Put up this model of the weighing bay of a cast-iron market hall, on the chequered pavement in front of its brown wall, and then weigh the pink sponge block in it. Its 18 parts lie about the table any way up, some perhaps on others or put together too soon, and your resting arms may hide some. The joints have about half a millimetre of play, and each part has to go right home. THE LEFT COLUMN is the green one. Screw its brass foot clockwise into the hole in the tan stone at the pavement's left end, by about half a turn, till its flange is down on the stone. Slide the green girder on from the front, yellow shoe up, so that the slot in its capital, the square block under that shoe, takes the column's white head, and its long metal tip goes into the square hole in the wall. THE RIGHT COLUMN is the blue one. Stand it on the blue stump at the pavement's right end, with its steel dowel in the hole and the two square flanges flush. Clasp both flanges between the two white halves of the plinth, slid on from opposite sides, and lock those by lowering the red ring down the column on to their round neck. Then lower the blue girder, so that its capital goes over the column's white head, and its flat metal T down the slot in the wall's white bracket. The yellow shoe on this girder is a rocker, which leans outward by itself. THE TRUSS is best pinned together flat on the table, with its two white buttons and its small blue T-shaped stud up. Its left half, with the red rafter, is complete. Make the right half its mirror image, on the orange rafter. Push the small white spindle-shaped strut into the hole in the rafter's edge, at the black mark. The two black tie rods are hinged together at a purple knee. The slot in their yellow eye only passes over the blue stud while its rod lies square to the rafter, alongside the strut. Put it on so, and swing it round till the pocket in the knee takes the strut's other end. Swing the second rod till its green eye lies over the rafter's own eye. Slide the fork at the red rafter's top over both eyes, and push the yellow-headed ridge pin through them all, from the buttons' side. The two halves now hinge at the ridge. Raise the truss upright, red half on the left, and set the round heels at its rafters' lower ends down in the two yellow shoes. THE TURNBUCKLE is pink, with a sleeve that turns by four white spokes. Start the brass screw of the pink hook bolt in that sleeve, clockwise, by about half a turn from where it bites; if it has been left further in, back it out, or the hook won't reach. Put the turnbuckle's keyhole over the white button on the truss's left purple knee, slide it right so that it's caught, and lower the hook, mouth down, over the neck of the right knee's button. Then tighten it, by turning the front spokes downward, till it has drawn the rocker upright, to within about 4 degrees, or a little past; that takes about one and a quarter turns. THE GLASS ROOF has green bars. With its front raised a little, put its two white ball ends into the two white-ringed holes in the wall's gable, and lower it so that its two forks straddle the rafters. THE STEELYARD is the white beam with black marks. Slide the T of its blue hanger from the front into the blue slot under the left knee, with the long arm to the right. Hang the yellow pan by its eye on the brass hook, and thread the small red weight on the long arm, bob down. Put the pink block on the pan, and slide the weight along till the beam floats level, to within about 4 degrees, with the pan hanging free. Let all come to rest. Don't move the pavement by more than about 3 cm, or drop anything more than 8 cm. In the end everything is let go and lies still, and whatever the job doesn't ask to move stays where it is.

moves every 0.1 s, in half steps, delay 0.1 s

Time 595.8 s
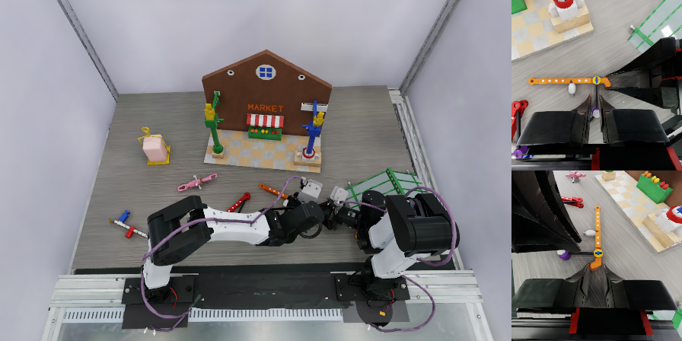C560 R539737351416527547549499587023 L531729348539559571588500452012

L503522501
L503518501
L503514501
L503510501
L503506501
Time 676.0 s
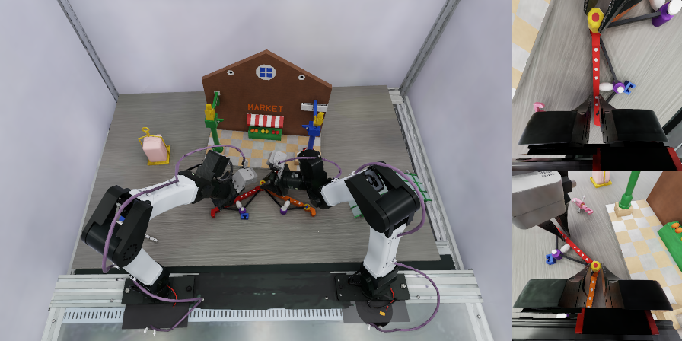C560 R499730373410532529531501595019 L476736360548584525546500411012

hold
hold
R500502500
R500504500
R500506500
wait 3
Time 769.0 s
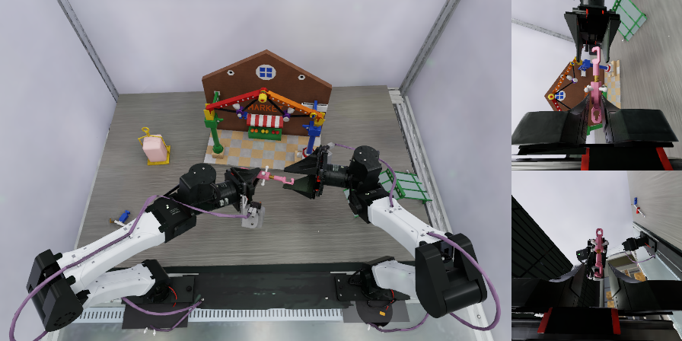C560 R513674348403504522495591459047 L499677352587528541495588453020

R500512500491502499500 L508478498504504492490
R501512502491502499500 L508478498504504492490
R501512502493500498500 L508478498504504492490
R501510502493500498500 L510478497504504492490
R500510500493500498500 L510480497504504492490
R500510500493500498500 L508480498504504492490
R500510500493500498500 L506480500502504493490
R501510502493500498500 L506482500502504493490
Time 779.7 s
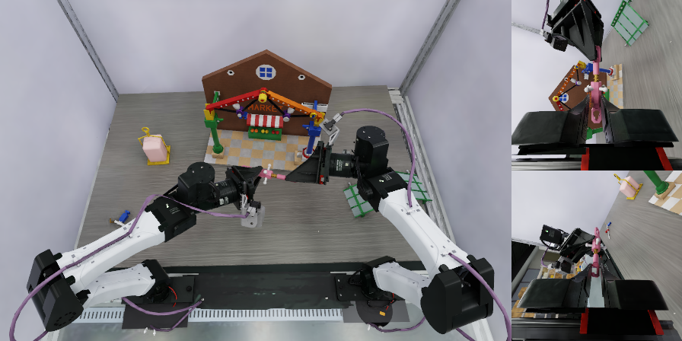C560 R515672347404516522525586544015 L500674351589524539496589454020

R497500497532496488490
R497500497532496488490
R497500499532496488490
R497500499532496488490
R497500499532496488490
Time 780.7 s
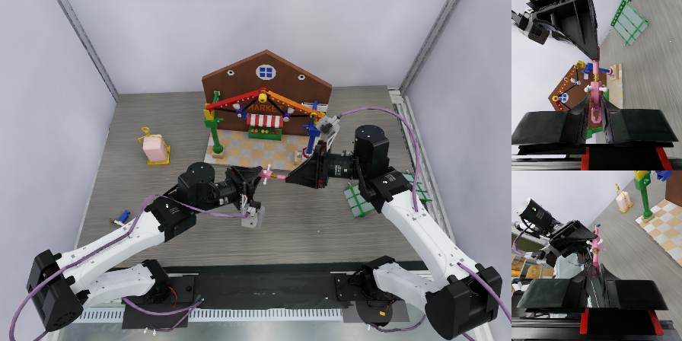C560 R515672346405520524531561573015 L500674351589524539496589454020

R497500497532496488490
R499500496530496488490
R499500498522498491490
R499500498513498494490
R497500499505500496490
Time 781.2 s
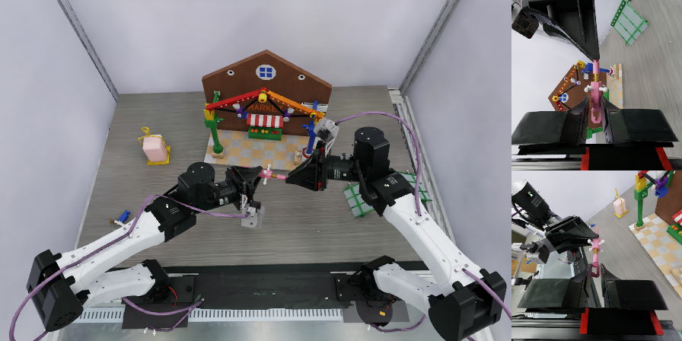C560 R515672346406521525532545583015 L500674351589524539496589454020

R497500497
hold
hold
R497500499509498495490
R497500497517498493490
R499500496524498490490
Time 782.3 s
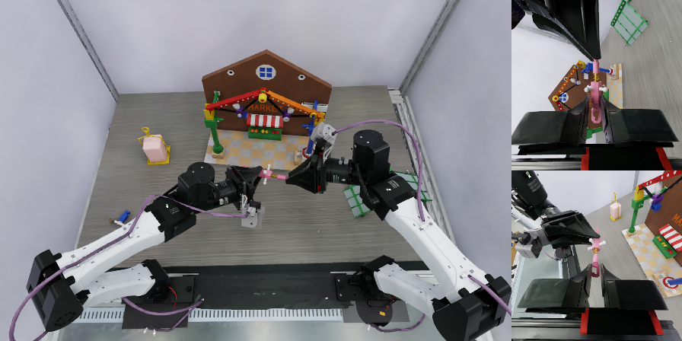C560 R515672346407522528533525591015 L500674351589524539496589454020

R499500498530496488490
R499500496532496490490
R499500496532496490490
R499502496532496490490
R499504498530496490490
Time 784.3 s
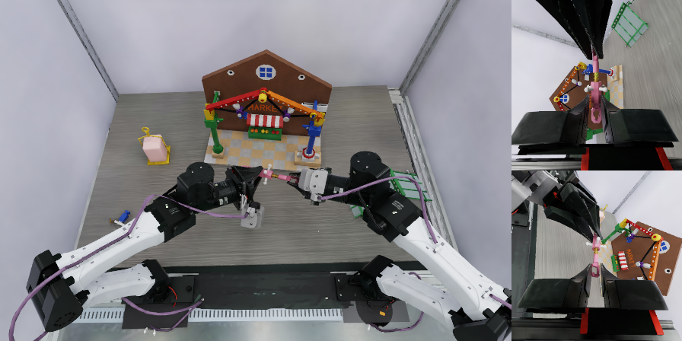C560 R515670345409523536519448583015 L501673351589523538497589454020

R496512501530496490490 L499508503
R496512501530496490490 L499506503
R496512501530496490490 L499506503
R496512501530496490490 L499506503
R496512501530496490490 L499506503
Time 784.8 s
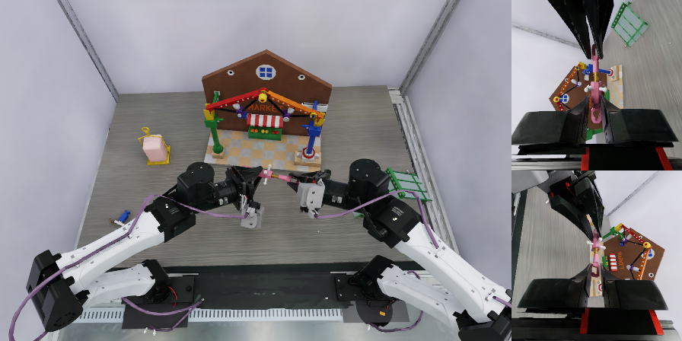C560 R515670345410522537513432573015 L500674351589523538497589454020

R496510501530496490490 L499506503
R496512501530496490490 L499506503
R496512501532496490490 L499506503
R496512501530496490490 L499506503
R496510501529496491490 L499504503
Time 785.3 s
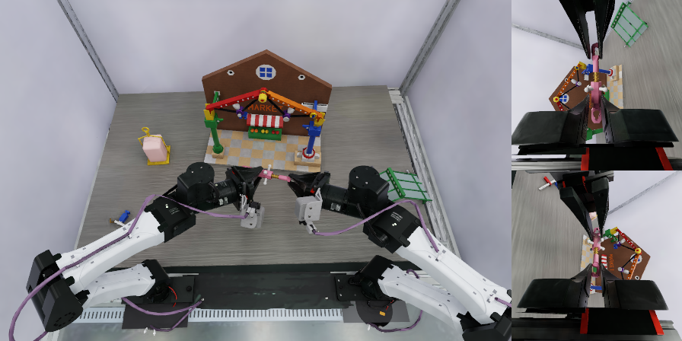C560 R515671345410521539507419559015 L500674351589523538496589454020

R496508501523498493490 L499502503
R496508501519498494490 L499504503
R496508501511500496490 L499502503
R497508503508500499490 L499502503
R497510503 L499502503
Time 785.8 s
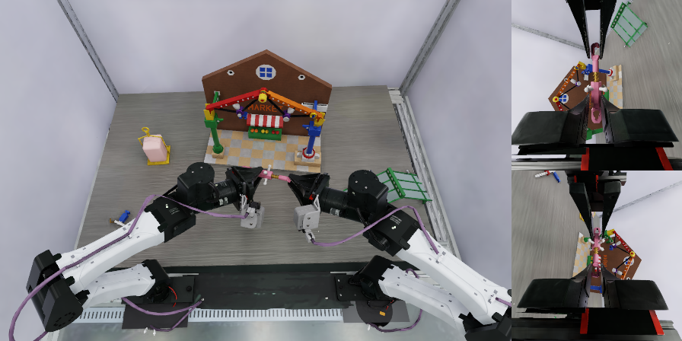C560 R515671345410521539502413549015 L500674351589524538496589454020

R496508501 L499504503
R496508501
R496508501
R496508501
R496508501
R496508501
R496508501
R496508501
R496508501
R496508501
R496506501
R496506501
R498504501500500500526
R501502502500498500526
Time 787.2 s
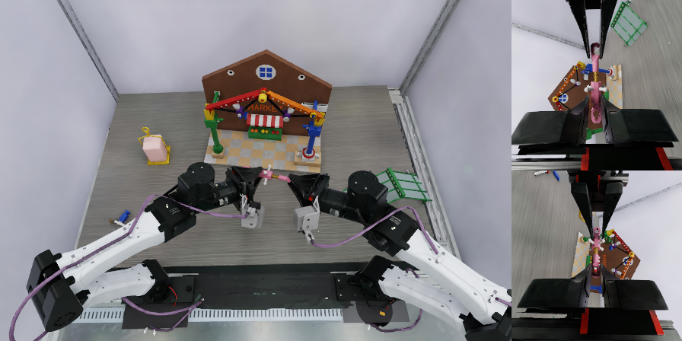C560 R515671345411521540501412548016 L500674351589524539496588454020

R500502500500498500524
R496502499 L505490496
R496504499 L509480495504506494490
R496506499 L509478495504506492490
R496506499 L509478495504506492490
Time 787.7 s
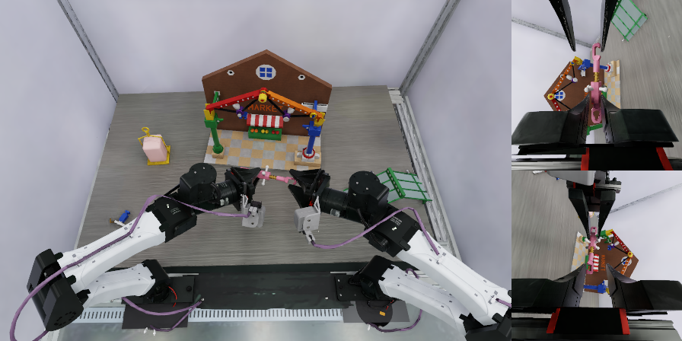C560 R516670345411520540501411546040 L499677352587528541495588452020

R496506499 L509478495504506492490
R496506499 L509478495504506492490
R496506499 L509478495504506492490
R496506499 L507480496504504492490
R496504499 L507480496504504494490
L504484499504502494490
L503486497
L504486499
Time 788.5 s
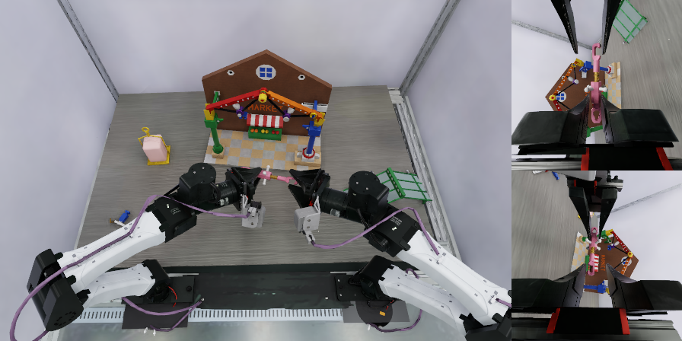C560 R516670345411520540501411546040 L500676352588526540496588453020

L501488497
L501490497
L501490497
L501490497
L501490497
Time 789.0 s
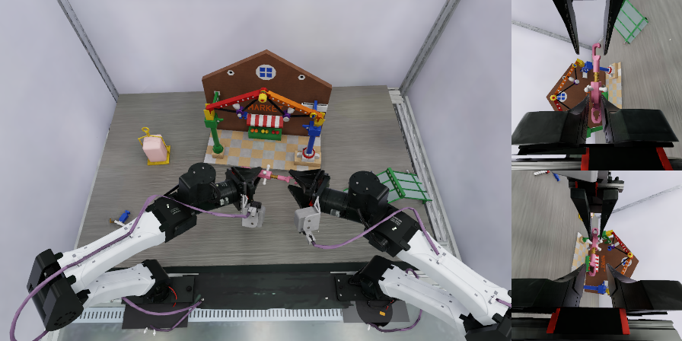C560 R515670344410520539501412547040 L500676352588525540496588453020

L501490497
L501490497
L501492497
L501494497
L499494498
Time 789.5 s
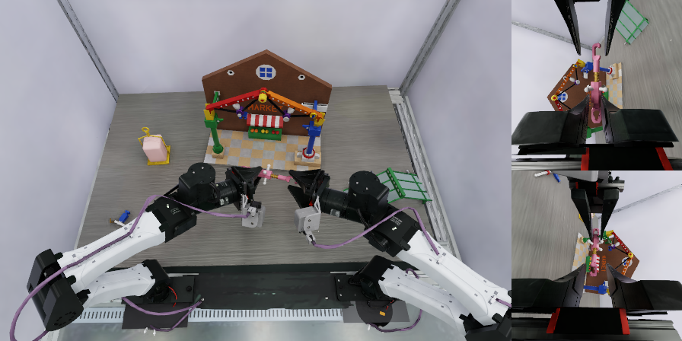C560 R515670344410520539501412547040 L500675352588525540497589454020

L499496498
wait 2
R517498494
R532496490
R530498488
R532502481
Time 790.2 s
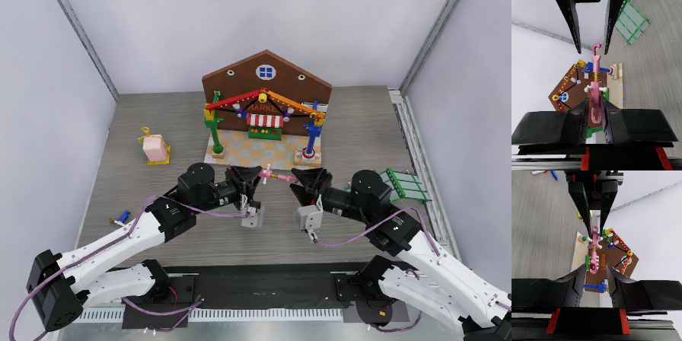C560 R518669345411519541503412547040 L500674352588524540497589454020

R524512477496496495500
R527516481496496493500
R520518483495496491500
R518516484497496490500
R516516484498496492500
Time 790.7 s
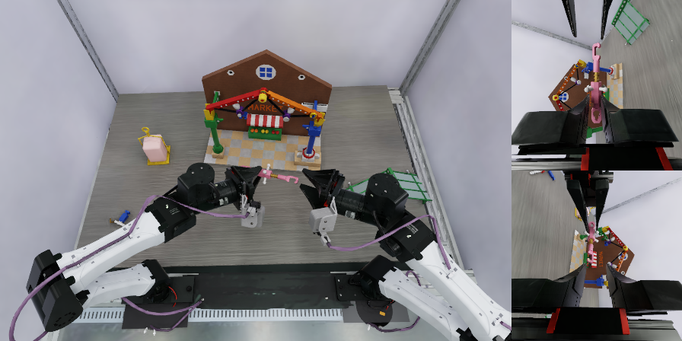C560 R523667343411517541505411546040 L500674352588524540497589454020

R518510484498496494500
R520506483498496494500
R518508484498496494500
R513508483498494494500
R510508484498494494500
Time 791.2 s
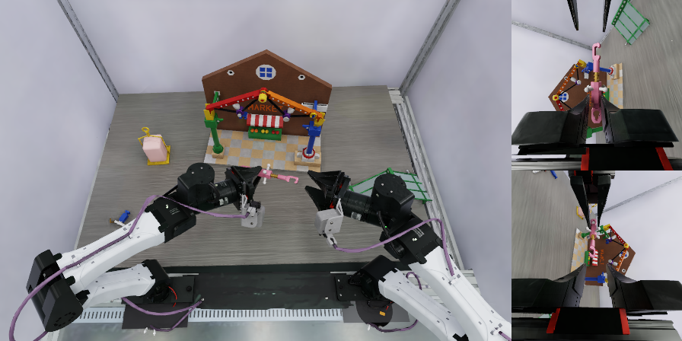C560 R526668342411518541504412547040 L500674352588524540497589454020

R504508486498494494500
R501508489498496494500
R501508489501496496500
R501508491
R501510491
R501510491
R501510491
R502510493
R502510493
R502510493
R502510493
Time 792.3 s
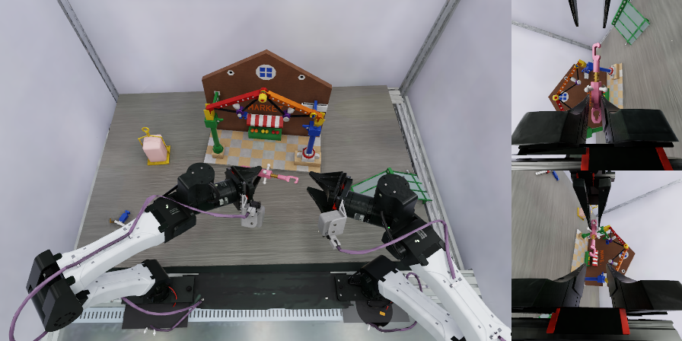C560 R527667341410518540503412546040 L500674352588524540497589454020

R502510493
R501510496484500501492
R499510498470502505492
R498510501458504512494
R494512502448504515500
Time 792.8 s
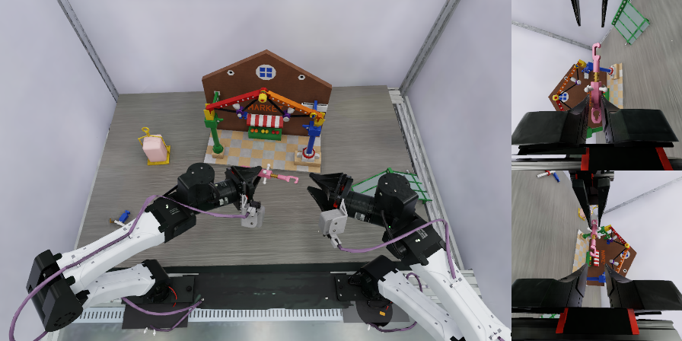C560 R527667341410518540505414550033 L500674352588524540497589454020

R493514498445504518500
R494512496443504518500
R494510494443504518500
R494508494443504518500
R494510494443502518500
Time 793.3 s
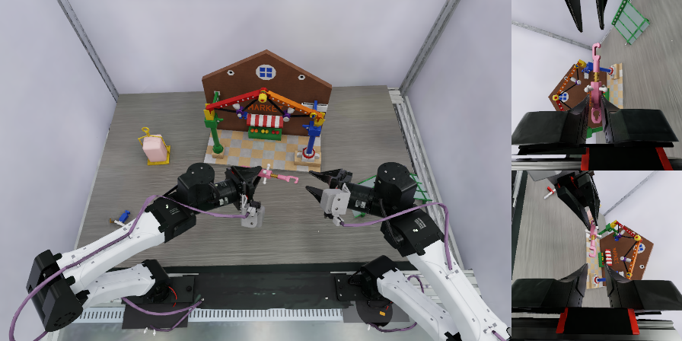C560 R526668343410519538516432572033 L500674352588524540497589454020

R493512492441502519500
R493512492441504519500
R491508490441504519500
R491506492441504519500
R494506494443504518500
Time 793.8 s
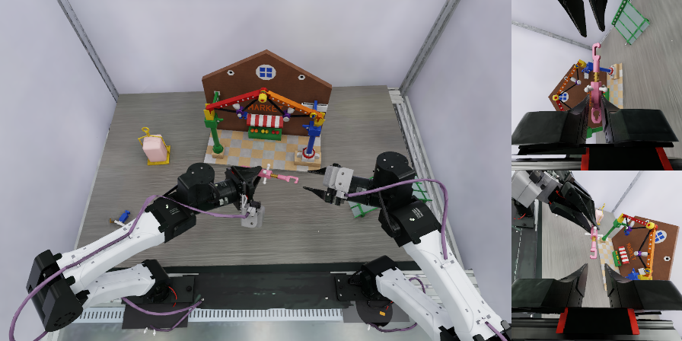C560 R525669343409520535525459588033 L500674352588524540497589454020

R494508494443504518500
R493508492443502518500
R491504492443502518500
R492500494443504518500
R491498492445504518500
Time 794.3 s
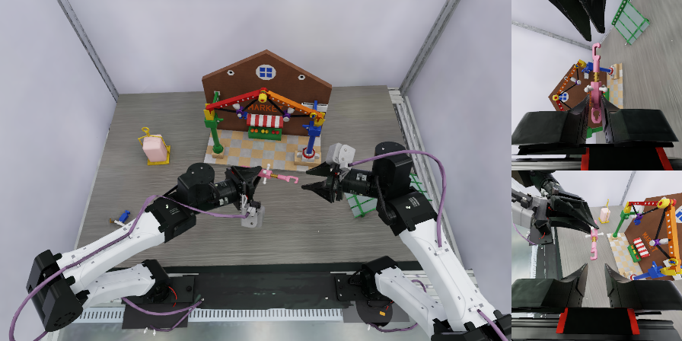C560 R525670344408521533532492594033 L500674352588524540497589454020

R493498492445504520500
R494500494445504520500
R494496494447504519500
R486494496449502518500
R479494500449502518500
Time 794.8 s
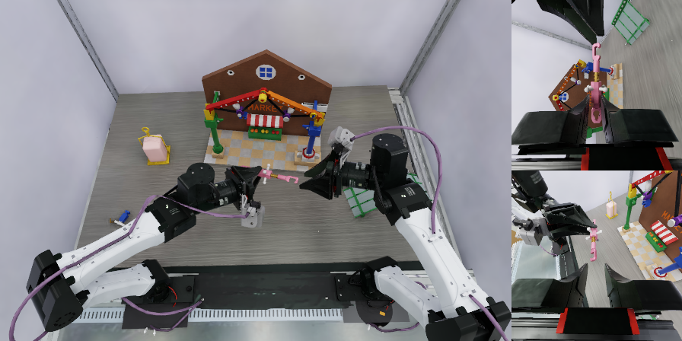C560 R524672345407522530535526590033 L500674352588524540497589454020

R473492502463502516500
R472492503475502512500
R477492499488500508500
R477496499495498504500
R478502505
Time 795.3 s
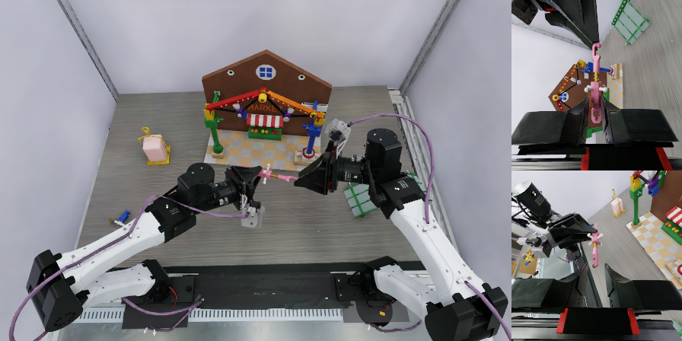C560 R520671345406520527534546582033 L500674352588524540497589454020

R481506506
R482504508
R482504508
R482504508
R485502507
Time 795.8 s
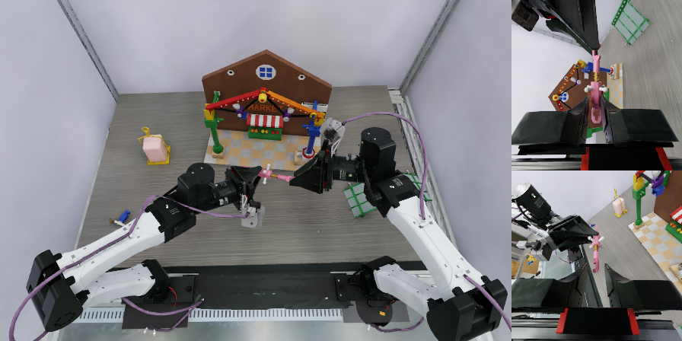C560 R517671346406520526533547582033 L500674352588524540497589454020

R491502505
R493502504
R494502502
R494502502
R494502502
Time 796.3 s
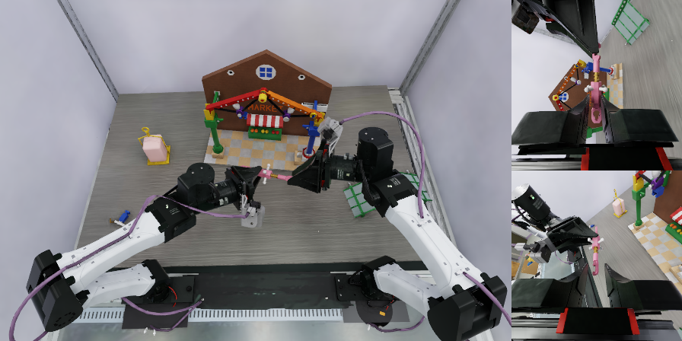C560 R516671346406520527533547582033 L500674352588524540497589454020

R494502502
R494502502
R494502502
R494502502
R496502501
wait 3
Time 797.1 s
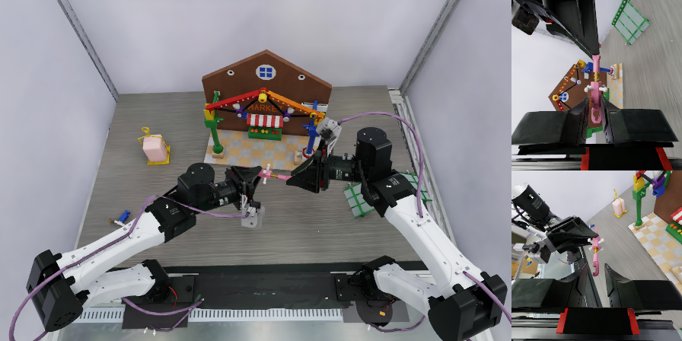C560 R516671346406521527533547582033 L500674352588524540497589454020

R499500498500502500467
R499500498500500500467
R499500498500500500480
R502500499500500500489
R502500499500500500489
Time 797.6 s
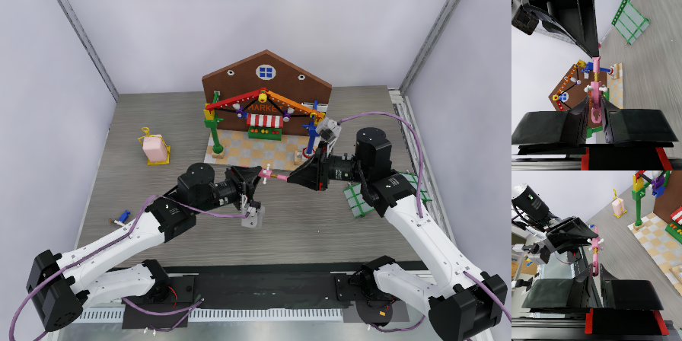C560 R516671346406521527534547582011 L500674352588524540497589454020

R502500499500500500489
R502500499500500500519
R502500499500500500519
R502500499500500500518
hold
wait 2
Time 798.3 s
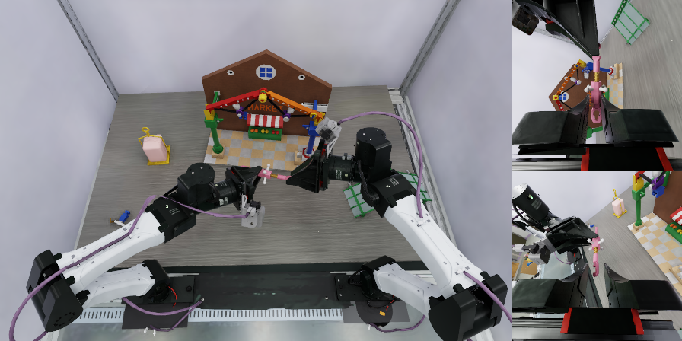C560 R516671346406521527534547582030 L500674352588524540497589454020

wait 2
R499500498494500502492
R499502498490500503492
R500502500481500506494
R502502499473502509500
R503504501464502512500
R503502501459502515500
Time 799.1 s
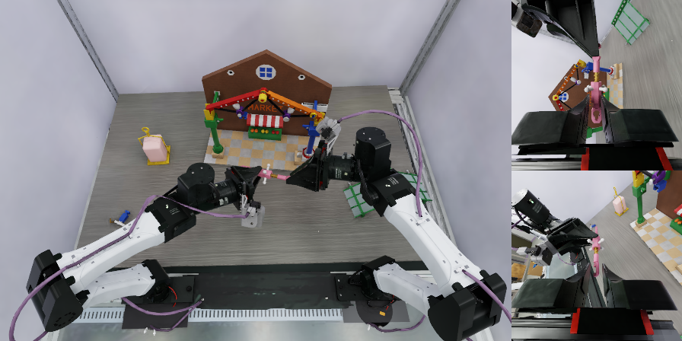C560 R516672346406521527534553577022 L500674352588524540497589454020

R502504499455502517500
R501506497453502517500
R503508495455500517500
R503512495454500515500
R503514495460500513500
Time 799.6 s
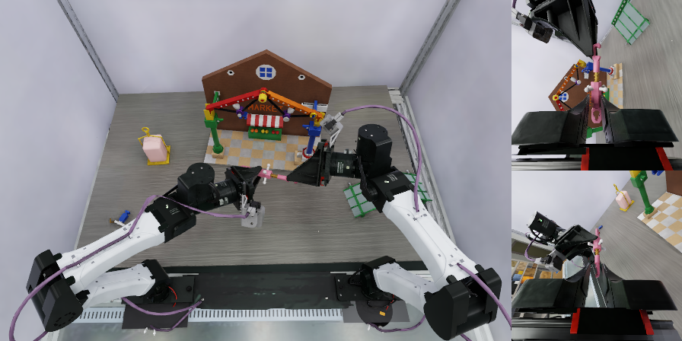C560 R516670347405518525531572562022 L500674352588524540497589454020

R503514495468498510500
R503514495477498507500
R503514497485498505500
R503514497490498503500
R503516497492498502500
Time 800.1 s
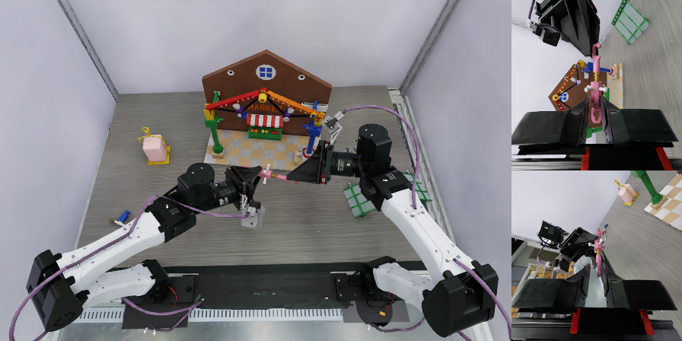C560 R515670347404517524527581551022 L500674352588524540497589454020

R503516497492498501500
R503516497494498500500
R503516497494498500500
R503516497494498500500
R503516497494498500500
R503516497494498500500
R503516497494498500500
R504516499494498500500
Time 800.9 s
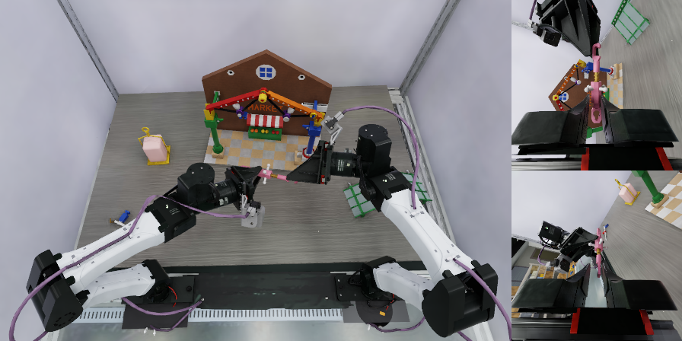C560 R515670346404517523527582551022 L500674352588524540497589454020

R504512499
R502506499
hold
R501500497500500500478
R501500497500500500478
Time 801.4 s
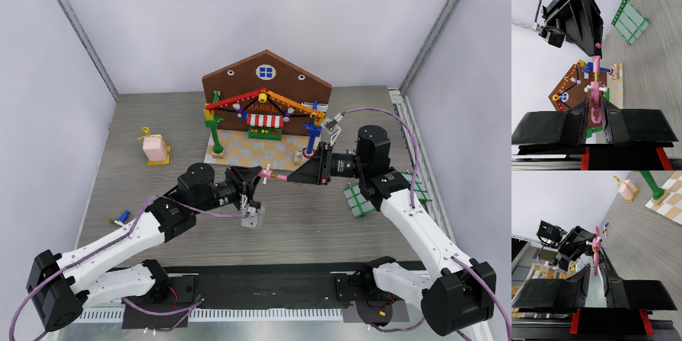C560 R516672346404517522526583549018 L500674352588524540497589454020

R500500500500500500487
R500500500
R499500498
hold
R499500498504500499496
R499500498508500498496
R499500498513498496496
R501498497521498493496
R501498497527496491496
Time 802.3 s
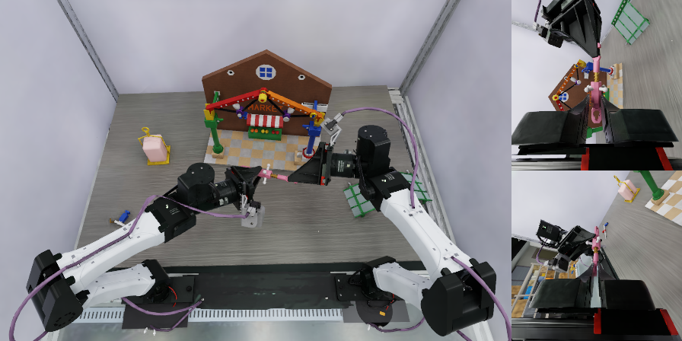C560 R516672346404517522526582550005 L500674352588524540497589454020

R499496498532496490496
R499496496536496488496
R499492496538496488496 L501496502
R501490497540498487496 L501494502
R502490499539498485496 L501494502
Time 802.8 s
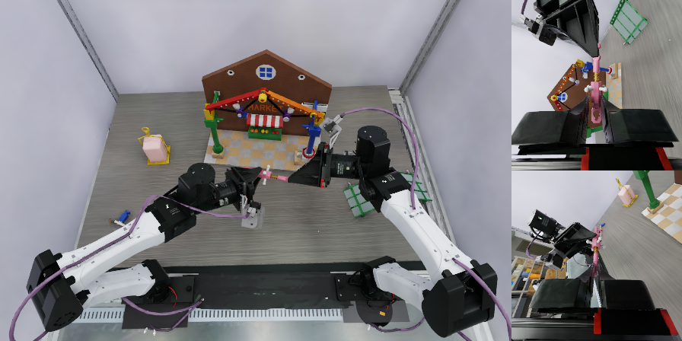C560 R516673346404518522528573563005 L500675351588525540496588454020

R502490499539498485496 L503494501
R502490499539498485496 L503494501
R502490499537500486496 L503494501
R502490499536500486496 L501494502
R502490499530500488496 L501494502
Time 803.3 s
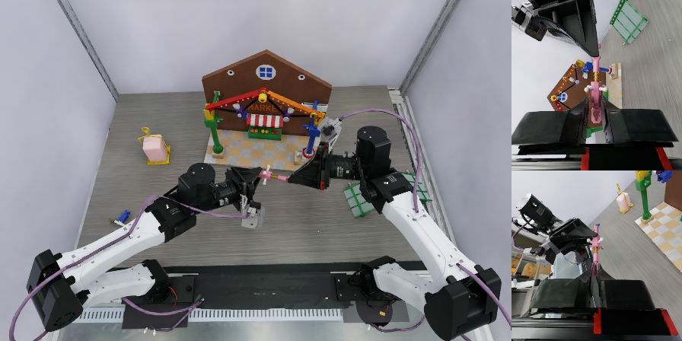C560 R516673346405519523530558576005 L500675351588525540496588454020

R502490499526500490496 L501494502
R502490499518502492496 L503494501
R502490499515502493496 L503494501
R502492499509502495496 L501494502
R502492499507502496496 L501494502
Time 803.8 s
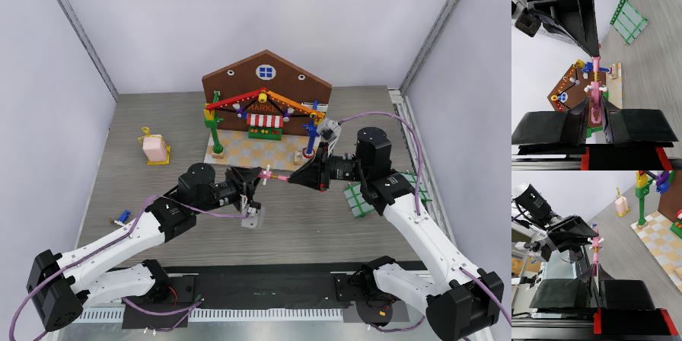C560 R516673346405519524530549582005 L500675351588525540496589454020

R502492499507502496496 L501494502
R500492500507502496496 L500494500
R500492500507502496496 L501494502
R500492500505504496496 L501494502
R502492499505504496496 L501494502
R502492499505504496496 L500494500
R502490499505502496496 L502494499
R501490497505502496496 L502494499
R501490497505502496496 L501494502
R499492498505502496496 L499494503
R502492499505504496496 L499494503
R502492499505504496496 L501494502
R502496499503502497526 L501494502
R501500497500500500526 L500494500
R499500498500500500523 L502494499
hold
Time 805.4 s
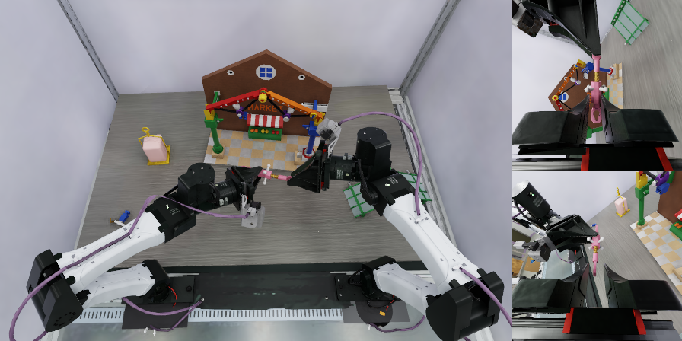C560 R516673346405520524530548582029 L500675351588524540497589454020

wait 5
R513498494
R525496492
R532496488
R525498488
R523502486
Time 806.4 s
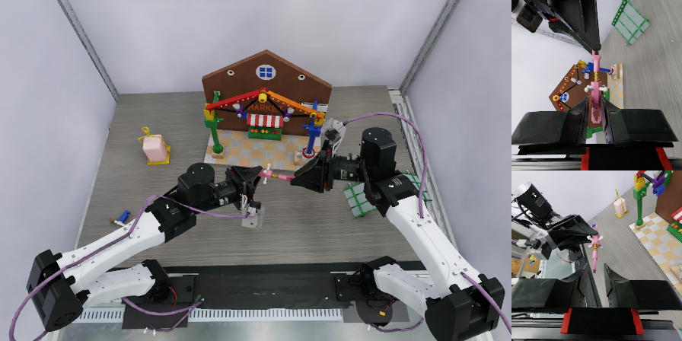C560 R519672346405519525531547582030 L500674352588524540497589455020

R518504486
R523504486
R523500486
R522500484
R518498486
